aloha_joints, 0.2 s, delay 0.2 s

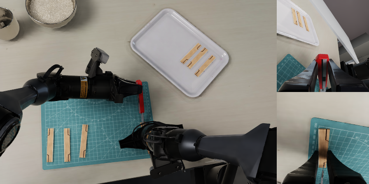R joints 66 90 -24 -25 23 -104, 150 -139 17, 23 1 -97, -9 100 -2, 13. L joints -42 123 -63 67 -65 -83, 268 -121 82, -8 -97 -22, -62 -13 77, 16. Camera -2 -1 850, 31 -15 -94, -16 -98 10
[-0.725, 2.149, -1.105, 1.176, -1.137, -1.452, 0.17, 1.145, 1.579, -0.416, -0.440, 0.398, -1.823, 0.14]

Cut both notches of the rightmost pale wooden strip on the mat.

[-0.703, 2.160, -1.142, 1.216, -1.130, -1.475, 0.00, 1.145, 1.579, -0.416, -0.440, 0.398, -1.823, 0.00]
